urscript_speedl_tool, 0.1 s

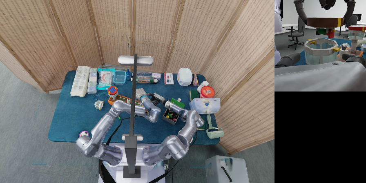R 110 1160 608, -93 0 -37, -37 -1 93, 87, tips -17 78 138, -22 154 133, -28 82 85, -45 82 78, -63 85 72. L 67 1087 599, 26 96 11, -37 0 93, 73, tips -1 79 135, 12 146 149, 16 84 79, 34 89 74, 51 88 66. Camera 1331, 2 85 52, 100 -3 0

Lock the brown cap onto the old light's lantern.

speedl(in_tool([-0.006, -0.001, 0.026, 0.00, 0.00, 0.00]), a=5) # right
rq_move(28) # right
set_thumb([0.000, 0.000, 0.000]) # right
set_index([0.000, 0.000, 0.000]) # right
set_middle([0.000, 0.000, 0.000]) # right
set_ring([0.000, 0.000, 0.000]) # right
set_little([0.000, 0.000, 0.000]) # right
speedl(in_tool([-0.022, -0.009, 0.011, 0.00, 0.00, 0.00]), a=5) # left
rq_move(188) # left
set_thumb([0.000, 0.000, 0.000]) # left
set_index([0.000, 0.000, 0.000]) # left
set_middle([0.000, 0.000, 0.000]) # left
set_ring([0.000, 0.000, 0.000]) # left
set_little([0.000, 0.000, 0.000]) # left
